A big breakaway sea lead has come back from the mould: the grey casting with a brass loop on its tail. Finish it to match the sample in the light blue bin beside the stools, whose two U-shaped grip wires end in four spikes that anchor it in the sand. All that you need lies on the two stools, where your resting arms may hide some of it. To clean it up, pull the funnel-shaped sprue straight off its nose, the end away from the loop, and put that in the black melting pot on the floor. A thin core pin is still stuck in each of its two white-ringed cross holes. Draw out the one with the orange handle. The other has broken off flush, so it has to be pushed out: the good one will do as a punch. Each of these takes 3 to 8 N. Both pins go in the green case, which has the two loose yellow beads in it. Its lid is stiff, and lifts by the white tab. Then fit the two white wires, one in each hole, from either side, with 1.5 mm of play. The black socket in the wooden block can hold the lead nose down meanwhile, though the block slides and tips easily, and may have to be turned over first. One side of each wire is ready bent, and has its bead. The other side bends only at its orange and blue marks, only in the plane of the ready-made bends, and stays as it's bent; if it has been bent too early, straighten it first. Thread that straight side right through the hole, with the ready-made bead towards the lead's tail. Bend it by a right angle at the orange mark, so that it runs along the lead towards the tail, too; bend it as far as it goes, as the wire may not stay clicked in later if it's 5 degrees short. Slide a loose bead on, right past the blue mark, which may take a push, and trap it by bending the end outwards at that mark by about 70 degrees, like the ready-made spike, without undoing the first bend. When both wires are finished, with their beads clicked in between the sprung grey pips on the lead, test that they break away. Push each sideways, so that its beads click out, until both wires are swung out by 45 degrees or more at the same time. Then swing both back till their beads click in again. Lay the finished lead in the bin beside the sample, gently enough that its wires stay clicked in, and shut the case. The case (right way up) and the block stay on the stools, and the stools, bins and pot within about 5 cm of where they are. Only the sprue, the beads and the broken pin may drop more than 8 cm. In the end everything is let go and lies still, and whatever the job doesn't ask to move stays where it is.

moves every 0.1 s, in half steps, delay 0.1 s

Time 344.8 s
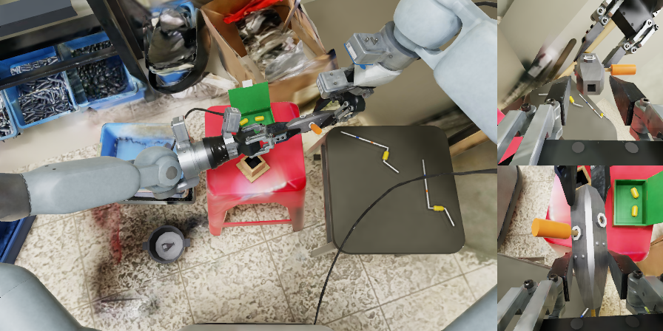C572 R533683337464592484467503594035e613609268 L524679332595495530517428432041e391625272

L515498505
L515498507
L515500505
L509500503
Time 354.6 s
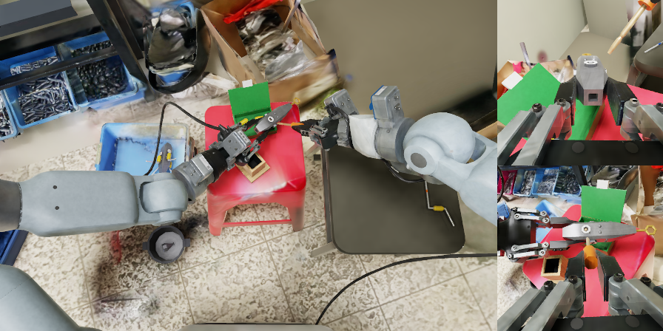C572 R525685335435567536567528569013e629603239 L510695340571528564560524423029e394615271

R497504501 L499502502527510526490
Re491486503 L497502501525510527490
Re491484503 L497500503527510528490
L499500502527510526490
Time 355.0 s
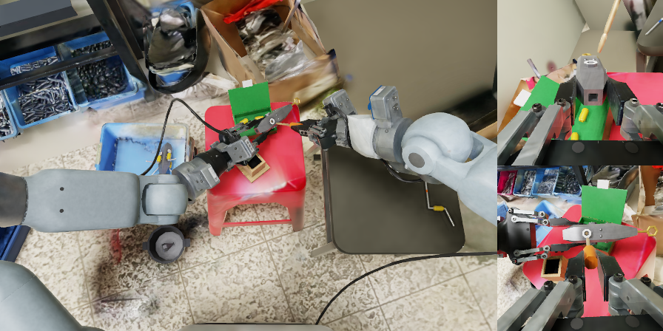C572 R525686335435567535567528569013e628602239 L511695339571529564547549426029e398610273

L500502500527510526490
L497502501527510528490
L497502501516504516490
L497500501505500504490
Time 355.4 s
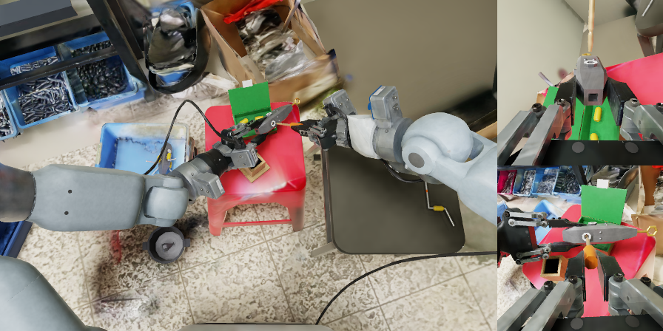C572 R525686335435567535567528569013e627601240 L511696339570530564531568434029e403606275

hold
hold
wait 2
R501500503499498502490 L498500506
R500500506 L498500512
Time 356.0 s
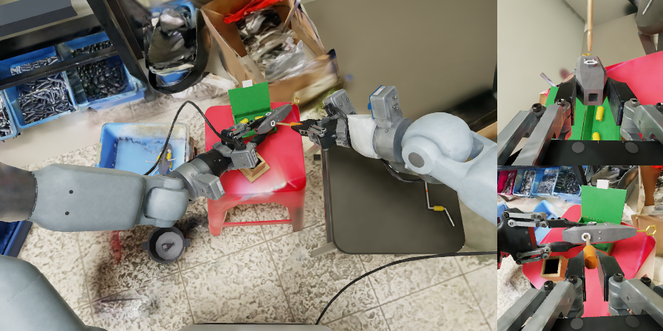C572 R525685335435567535566528569013e627601240 L511696339570530565531569435029e404606275

R499506508 L499500510
R495508503 L499498504
R493506502
R495506503
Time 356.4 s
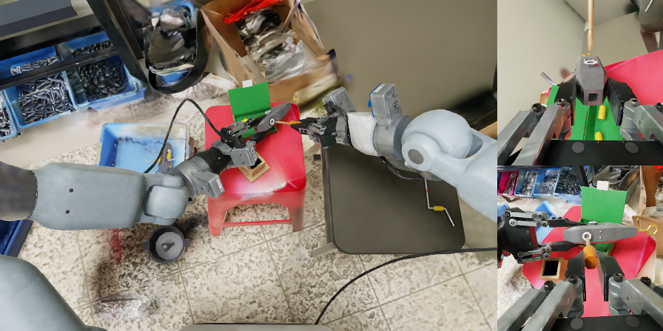C572 R524686336434567535566529570013e627601241 L510696340570530565530569435029e404606275

R497504503
Re494492504
Re495492503
hold
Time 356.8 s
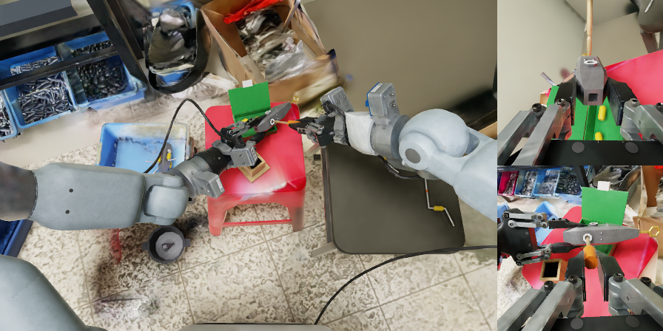C572 R524686337434567535566529570013e626600242 L510696340570530565530569435029e404606275

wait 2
R498502499
R497504501
R495508503
R493510502
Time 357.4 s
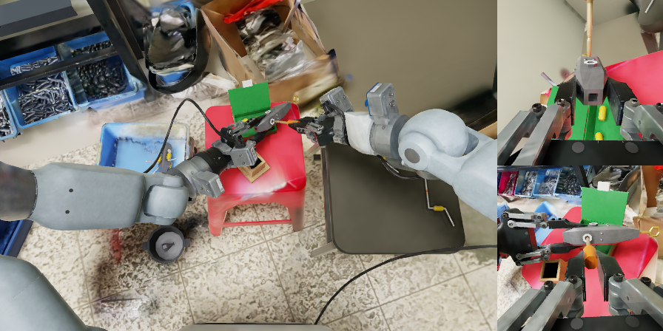C572 R523687337434567535566528570013e625600242 L510696340570530565530569435029e404606275

R489514507
R484516509
R484520509500498500490
R482520511
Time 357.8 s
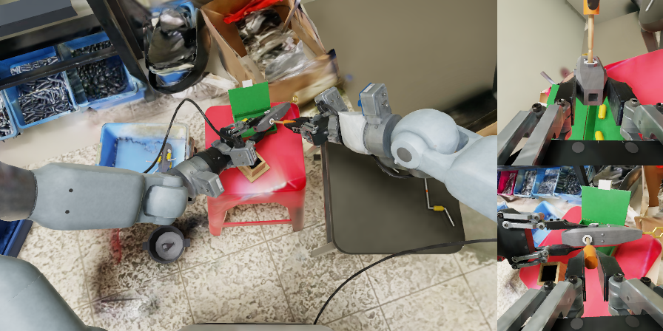C572 R521689338434567535566529570013e623599246 L510696340570530565531569435029e404606275

R484520511
R484520511497498501490
R489512507
R497506503
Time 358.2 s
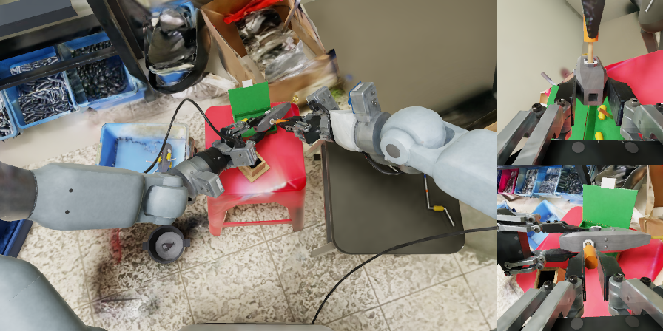C572 R518693340433567533565529571013e621599251 L510696340570530565531569435029e404606275

R503496497503504497490
R507490492504508493490
R515482486504508493490
R520480484502506494490e523506463 L497504501
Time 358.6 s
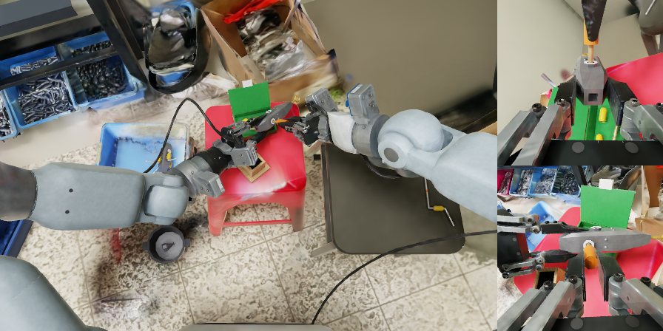C572 R519691340436568537568526569013e621599249 L511695340571529564531569435029e404605275

R525474483e528512459 L492508504
R527470482503504499490 L486510510
R529470482501498503490 L489506507
R532474481496494505490
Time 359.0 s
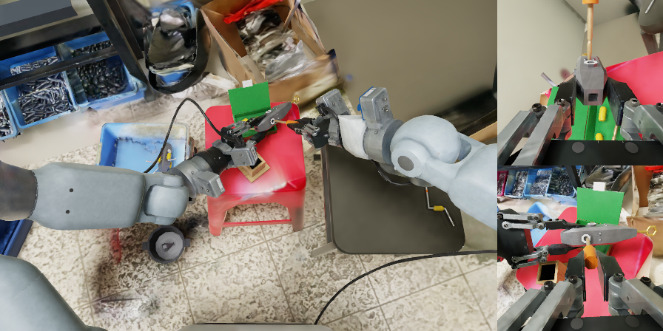C572 R524686336438568539569525568013e626600241 L511696340570530565531569435029e404605275

R521484494
R509492503
hold
hold
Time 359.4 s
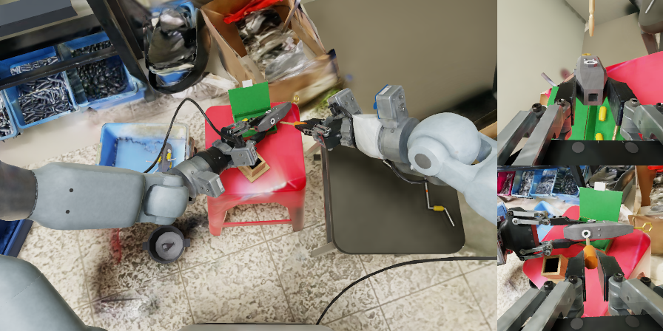C572 R527683335436568537568527568013e629602237 L511696340570530565531569435029e403605274

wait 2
R497492503504492501490 L481488481
R494482506507486504490 L462474462
R496478513507486504490 L454466455
R493480515507482504490 L457464452
R492482516508480507490 L457464452
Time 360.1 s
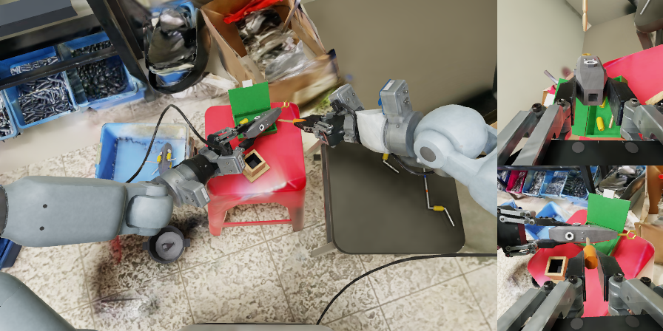C572 R525680335431565532560526576013e629603238 L503691333570530565531569435029e396602265

R494486517508480507490 L458464450
R492496518508478507490 L467466447491506491490e440492408
R489502520510474508490 L475466443483510482490e436504401
R491514522512472508490 L491472463482512477490
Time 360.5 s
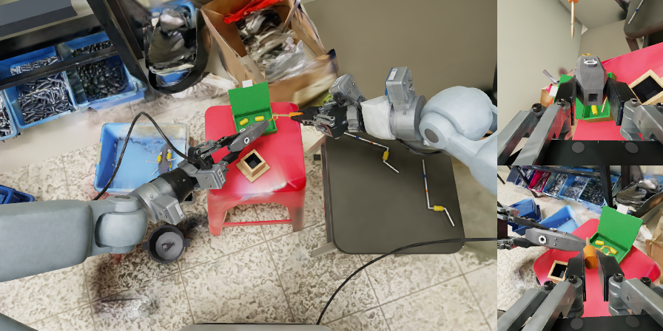C572 R522677338423559524544523587013e627603243 L495685323573530561531565430029e386598250

R489520526512470508490 L508484477482512479490
R487524525512468508490 L513492487482512479490
R489524528513468511490 L514494490482512477490
R491524528513468511490 L516496491480512479490
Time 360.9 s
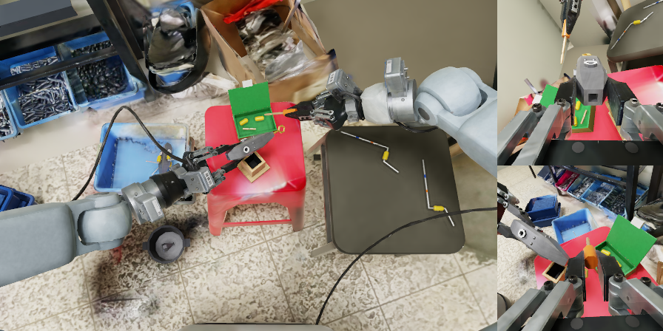C572 R518680341415552509521517596013e622606255 L497682317583526550533549419029e380601243

R491526528512468508490 L518496489480514479490
R489522528512468508490e464552570 L519492487480514477490e474552502
R489522528514468509490e463560568 L518496489480514479490e468564500
R484534528513470511490 L517492493480512477490
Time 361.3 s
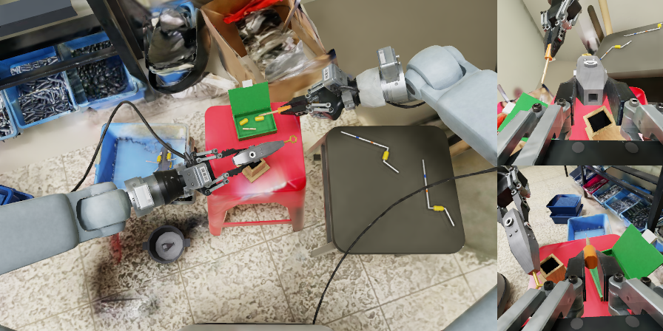C572 R515684345412546492495509600013e614614269 L500681314591519537531530410029e378607245

R479548527513470511490 L520492490482512477490
R478562516506480506490 L519496487480514479490e491550516
R478570509504490501490 L520496485480514479490e485560512
R486542504 L509494499490506486490
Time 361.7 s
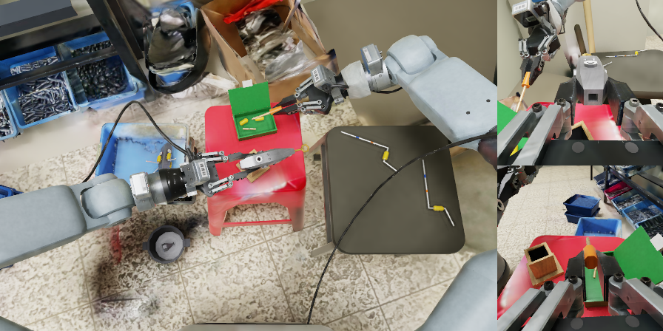C572 R510693348412542479477501597013e605625281 L503680311596509526525511404029e376616248

R484536499e495534509 L510496495492506487490
R484538499e497536508 L513492492489508484490e493542508
R482544496497498501490 L513498492488510485490e490550505
R490526499 L504496499492504491490
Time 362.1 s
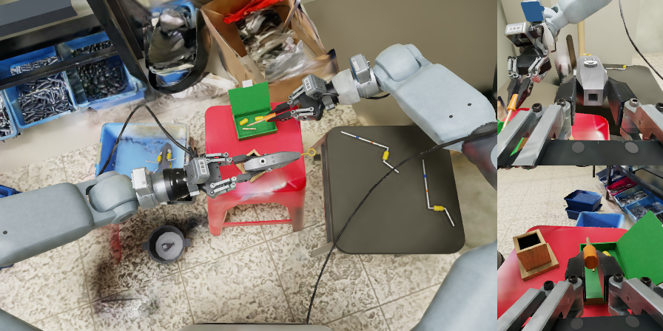C572 R507702347412542477475500597013e603631284 L506680309598501520520500402029e375624250

R491518501
R494520500 L500496500e488524485
R492524497 L503496499e487530483
R494520498 L502494501
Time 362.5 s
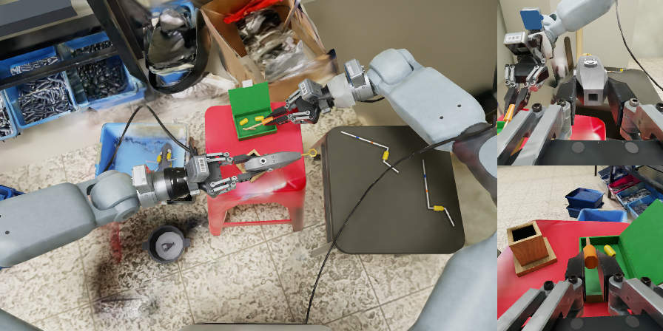C572 R506706347413542476474501597013e601634285 L506680310598500520520498402029e373628249

R496514501 L503494499
R496514501 L501496498
R497516501 L501496498e493520489
R498520499 L503496499e492524487
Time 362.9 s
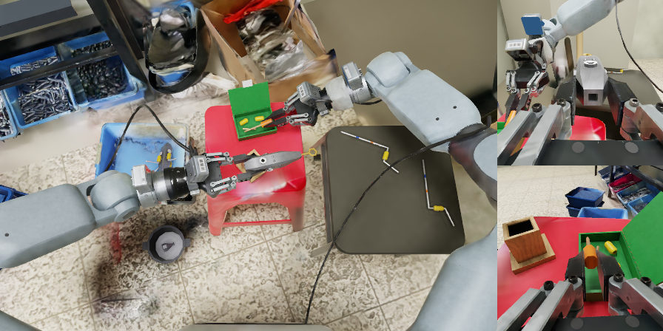C572 R505708347412542476474501597013e601636286 L506680310598500520520498402029e372631248

R498518499e502522501 L503494499
R498512499500500500514e503518499 L503494499
R497502503499502502514 L501496498
R499500504499502502512
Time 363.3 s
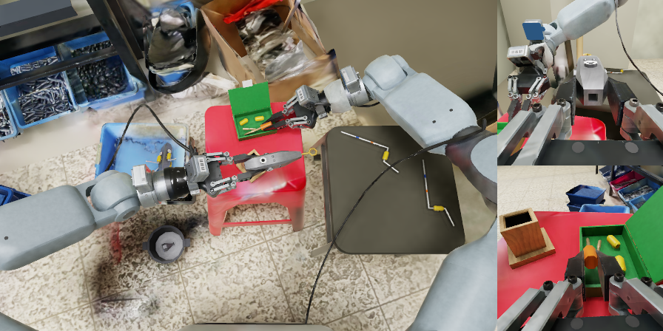C572 R505711347413542476474501596017e601638286 L506680310598499520520498402029e371633246

hold
hold
hold
hold
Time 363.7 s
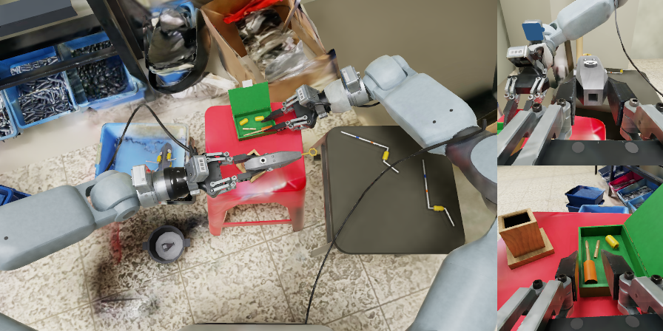C572 R505711347412542476474501597025e602638285 L506680310598499519519498402029e371633246

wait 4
R520466504500502500500
R539432509500506500500
R546430507503506499500
R540454492503502497500
R549484474501502490500
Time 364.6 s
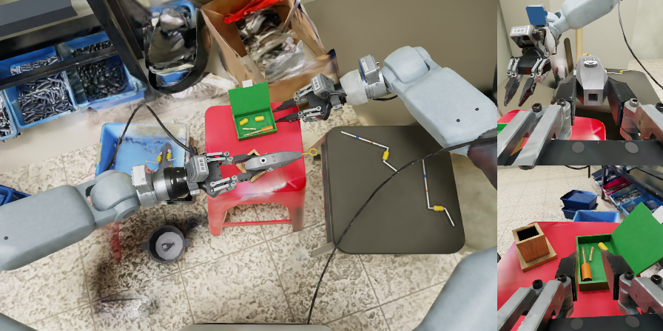C572 R513701349412542480478500598025e607633281 L506679310598499519519498402029e371633246

R560496465501502485500
R563500462501502485500e552482450
R561500463501502485500e551488447
R558496465501504485500
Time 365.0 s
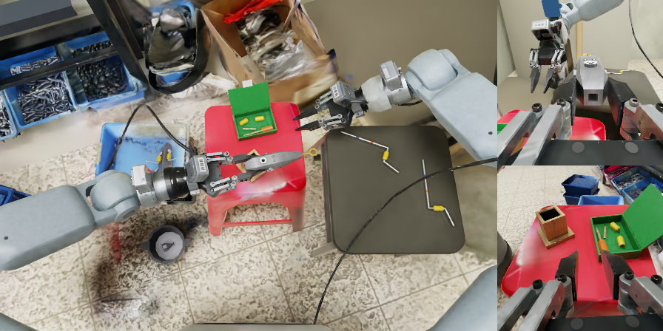C572 R526701343416551482481502598025e616628273 L506679310598499519519498402029e371633246

R556494464503502486500
R539496473501500490500
R540500473501502490500
R553500467500502487500
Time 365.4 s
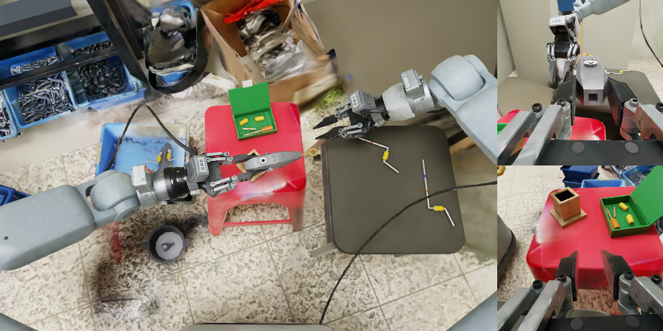C572 R536701337420559485483502599025e623624263 L506679310598499519519498402029e371633246

R565500463501504485500
R540498473501502490500
R539498473501502492500e524502460
R553502467500502487500
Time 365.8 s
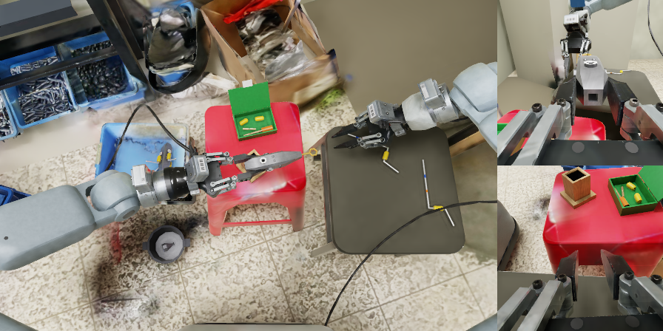C572 R547701332425565487486503599025e629622254 L506679310598499519519498402029e371633246

R564498465501502485500
R537496477501500490500
R538498475501502490500
R553502467500502487500
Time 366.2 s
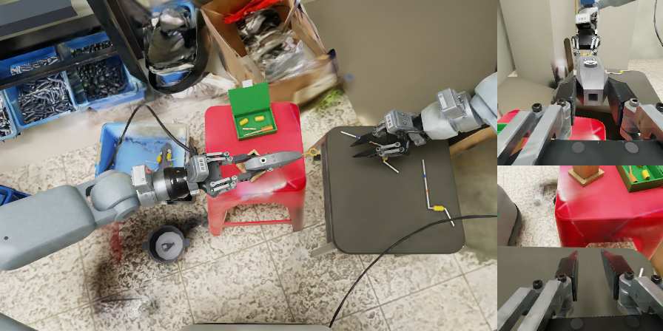C572 R558702326431572489488504599025e633623245 L506679310598499519519498402029e371633246

R564500465501504485500
R540498475501502490500
R538496475503502492500
R553500467502502488500
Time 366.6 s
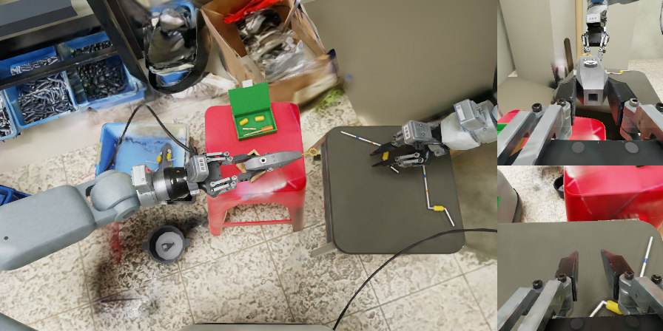C572 R569702321437578492491504600025e637624236 L506679310598499519519498402029e371633246

R563500464501504485500
R537498477501500492500
R537498477501500492500
R554502470501502485500
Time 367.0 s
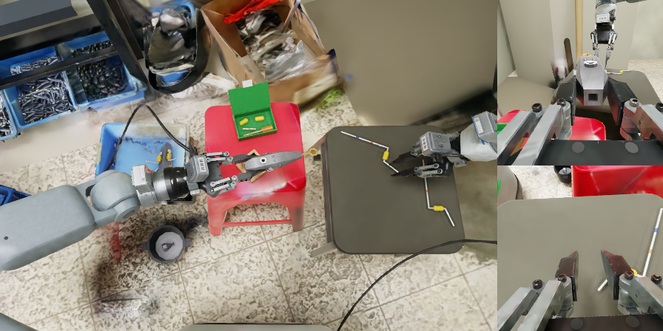C572 R580703315444582493493504600025e640628227 L506679310598499519519498402029e371633246

R562498466501504485500
R537496477501502492500
R539498479503502492500
R554500470503502486500
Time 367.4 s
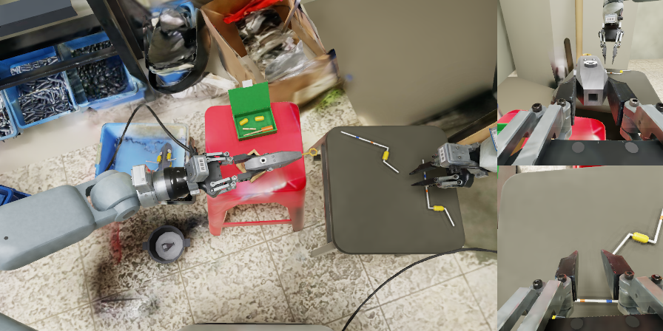C572 R591703310451587495496504600025e642633219 L506679310598499519519498402029e371633246

R561498468503504486500
R549498472502502488500
R559502467501502485500e496462461
R568504461501504484500e478382465
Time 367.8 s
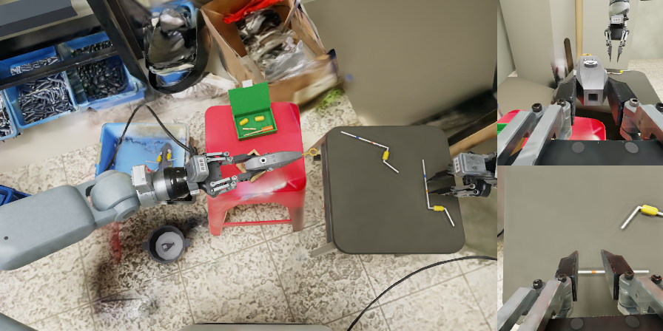C572 R600704305458591496498503600025e642631213 L506679310598499519519498402029e371633246

R568502466497504482500
R547504473494502487500
R512506489
R504504495e497488503
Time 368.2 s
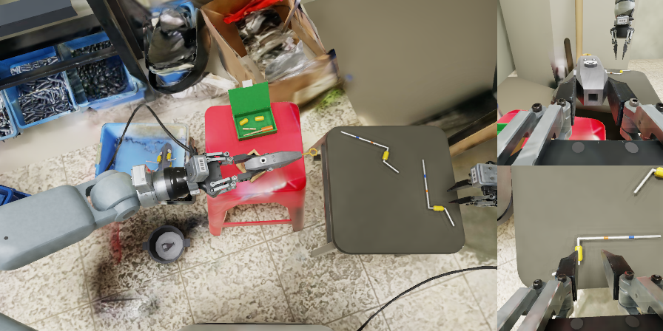C572 R610704301465594496500504600025e639616210 L506679310598499519519498402029e371633246

R503502497
hold
hold
hold
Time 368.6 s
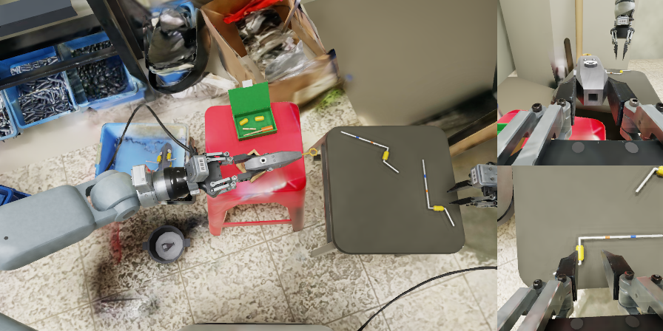C572 R610704300465594496500505600025e638613211 L506679310598499519519498402029e371633246

R502510494496500486500
R501520492492500474500
R491524491493498470500e477442530
R491526491496496469500e473438531
R492524485497496472500
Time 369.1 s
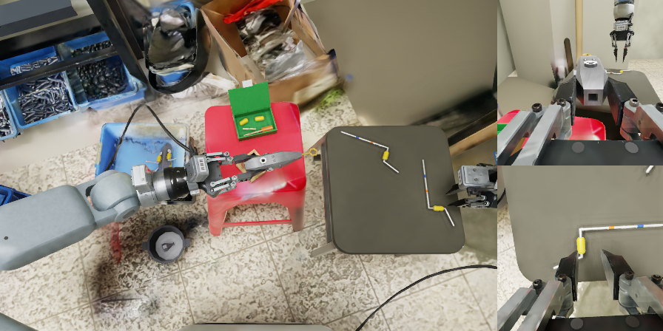C572 R611709300483598493502508600025e636608214 L506679310598499519519498402029e371633246

R490522486499498477500
R492516491501498479500
R494508494499498489500
R494508494501498490500
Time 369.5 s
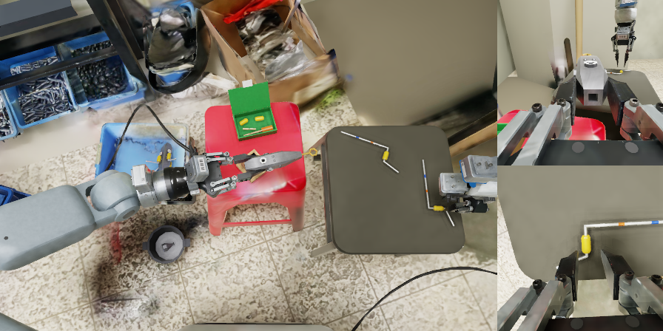C572 R611713298499600492503508600025e632601217 L506679310598499519519498402029e371633246

R497512495503500486500
R494514492501498484500e502504507
R494514494501498485500e504508508
R489508496
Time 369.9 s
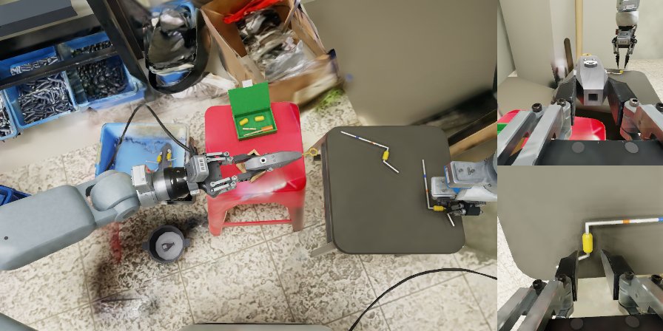C572 R611715297509599494504506600025e632600218 L506679310598499519519498402029e371633246

R494502498
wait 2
R497504501
R497510501
R497516501
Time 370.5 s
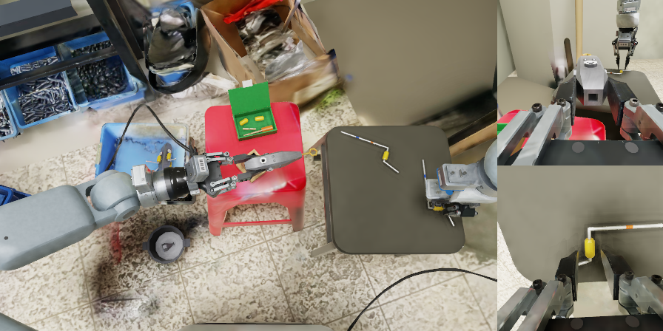C572 R610716297511599494503506600025e632601219 L506679310598499519519498402029e371633246

R498516499
R498510499502500501474e510518495
R497504501502500501474e509516492
R496500499500500500484
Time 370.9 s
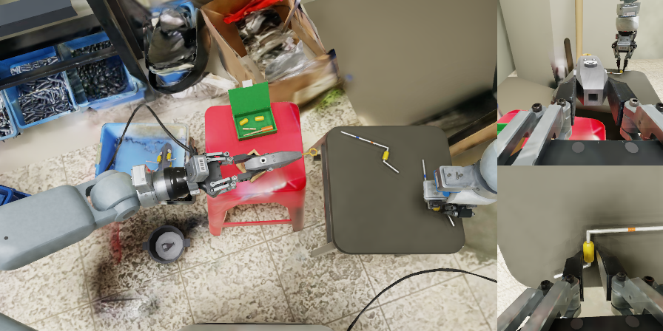C572 R610718297511599495503505600013e633603219 L506679310598499519519498402029e371633246

R496498499500500500491
R497500497500500500491
R498500499500500500491
R498468499
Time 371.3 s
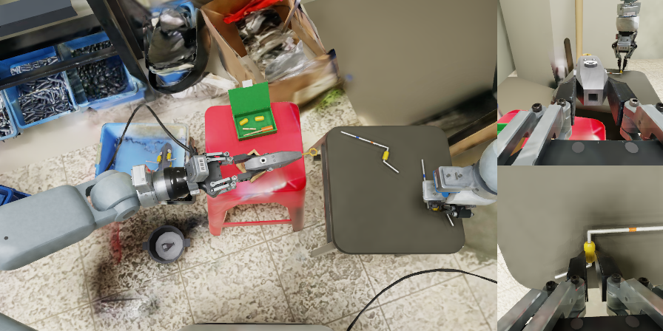C572 R610718297511599495503505600010e633603218 L506679310598499519519498402029e371633246

R498436499
R480426497501498503491
R461438489501496503491
R442458483501494504490
